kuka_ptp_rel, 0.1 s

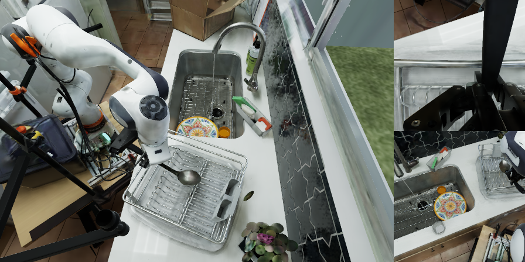R joints -42 2 -36 -112 -2 101 -15, 496 92 140, -20 -11 -97, -46 89 -1, 17. Camera 889 0 849, -44 36 -82, 64 77 -1

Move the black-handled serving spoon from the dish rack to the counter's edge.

PTP_REL {A1 0.03, A2 -0.19, A3 0.08, A4 -0.20, A5 -0.25, A6 0.27, A7 0.20}
GRIP(0.4)
